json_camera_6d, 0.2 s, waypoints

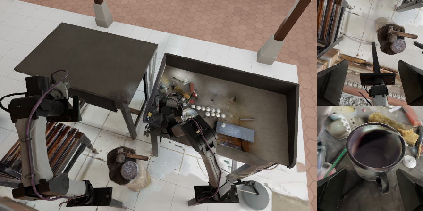R 84 -3 1129, 19 -71 68, 98 14 -13, 87. L -378 52 754, 0 5 100, 100 -1 0, 87. Camera 987, 0 -52 -85
{"right": {"position": [0.084, -0.003, 1.129], "rotation": [0.001, -0.690, -0.724, 0.982, 0.138, -0.130], "gripper": 0.087}, "left": {"position": [-0.378, 0.052, 0.754], "rotation": [-0.010, -0.999, 0.050, 1.000, -0.011, -0.004], "gripper": 0.087}}

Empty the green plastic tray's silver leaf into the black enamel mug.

{"right": {"position": [0.087, 0.000, 1.061], "rotation": [0.009, -0.730, -0.683, 0.973, 0.165, -0.164], "gripper": 0.087}, "left": {"position": [-0.378, 0.052, 0.754], "rotation": [-0.010, -0.999, 0.050, 1.000, -0.010, -0.004], "gripper": 0.087}}
